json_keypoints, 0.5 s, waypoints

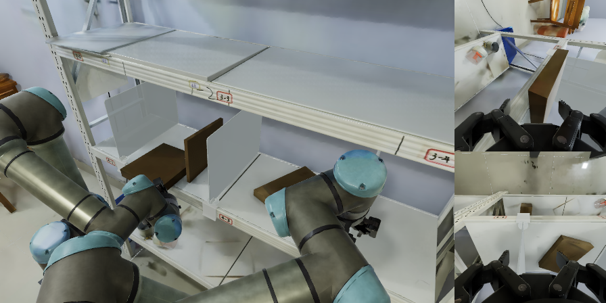R 372 -410 216, 46 1 -89, 1 100 1, 88. L 351 186 25, 61 67 -42, 7 49 87, 88. Camera -161 -411 778, 68 43 -60, 53 -85 0
{"right": {"points": [316.7, -410.5, 322.3, 371.0, -463.5, 214.9, 372.2, -355.9, 216.3]}, "left": {"points": [277.8, 105.4, 75.6, 354.9, 211.9, 71.8, 347.2, 159.7, -22.0]}}

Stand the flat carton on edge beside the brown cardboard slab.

{"left": {"points": [243.0, 127.1, 19.5, 336.1, 202.9, 73.1, 335.7, 203.3, -34.5]}}
